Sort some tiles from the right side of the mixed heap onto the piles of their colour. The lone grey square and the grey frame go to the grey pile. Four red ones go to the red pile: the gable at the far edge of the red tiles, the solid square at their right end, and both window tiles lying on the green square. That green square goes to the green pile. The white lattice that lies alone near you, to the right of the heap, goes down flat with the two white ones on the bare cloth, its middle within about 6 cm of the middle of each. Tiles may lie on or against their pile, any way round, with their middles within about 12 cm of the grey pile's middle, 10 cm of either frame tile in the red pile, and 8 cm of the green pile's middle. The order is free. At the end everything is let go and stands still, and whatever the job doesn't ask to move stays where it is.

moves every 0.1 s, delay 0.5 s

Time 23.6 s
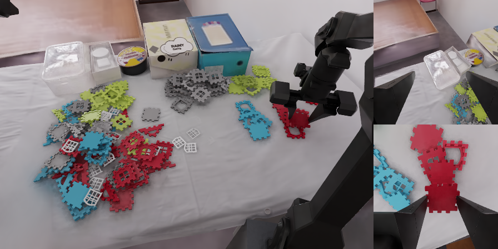C550 R573612353506600502597495476042 L388556383509565576599501487086

R501501500500500500518
R500500500500500501513
hold
hold
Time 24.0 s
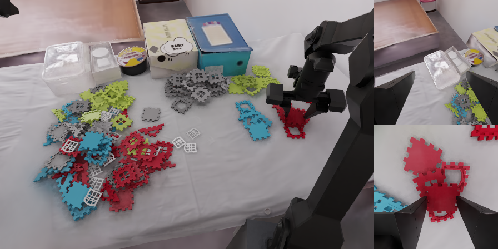C550 R574619358509600502597491476042 L388556383509565576599501487086

hold
hold
hold
hold
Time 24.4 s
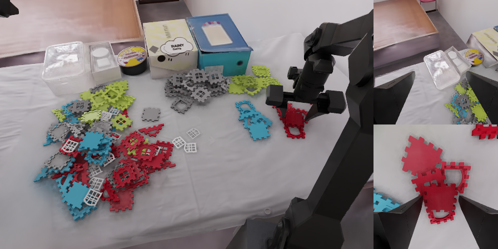C550 R575619358509600502597492476057 L388556383509565576599501487086

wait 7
R500494500
R500488499
R494477499
R487469500500499500500
R469477501500498501500
R453488503
R440498503499498502500
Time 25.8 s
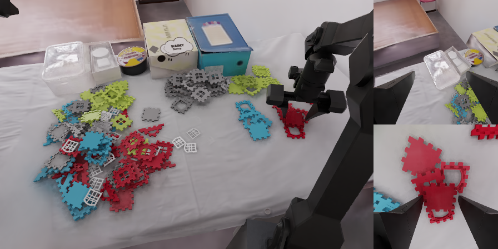C550 R575617358509600502597492476057 L388556383509565576599501487086

R434500504499497503500
R432500504499498503500
R432499504500498502500
R432500504500497502500
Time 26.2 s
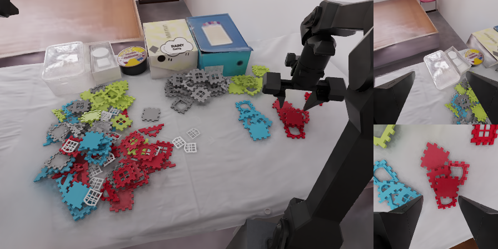C550 R564609359508600503597492478057 L388556383509565576599501487086

R432500504499497503500
R432499504499498503500
R432499503499498502500
R432499504500497502500
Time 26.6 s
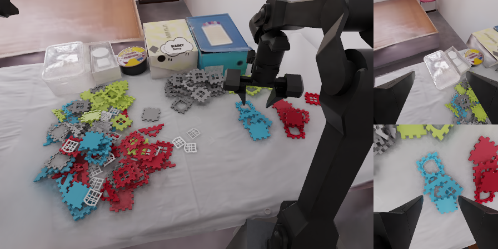C550 R537608360505600502598495481057 L388556383509565576599501487086

R431499504499497502500
R432499504499498502500
R432499504500498502500
R444506503501499502500
